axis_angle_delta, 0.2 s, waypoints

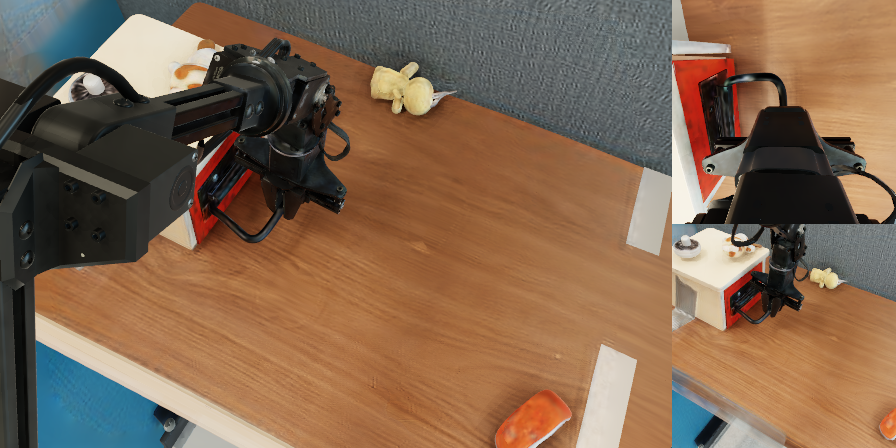R 355 53 44, 1 12 -99, 3 -99 -12, 8. Camera 28 -180 629, 47 26 -84, 49 -87 0

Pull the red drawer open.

position: 0.0 -0.2 0.0; rotation: 0.09 -0.05 -0.99 0.4; gripper: 0.0
